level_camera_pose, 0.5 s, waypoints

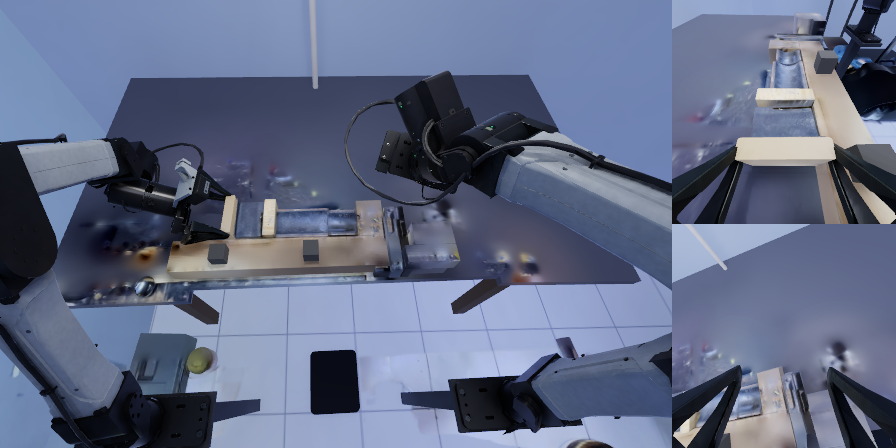R 149 435 371, 1 77 63, 96 17 -22, 91. L -215 548 323, 86 52 3, 5 -2 -100, 89. Camera 612, 2 87 49, 100 -2 0
R537609343501577563596517478091 L446637331586552503505498400089

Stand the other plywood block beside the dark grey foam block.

R537609343501577563596516478092 L450639329586552503505498400048
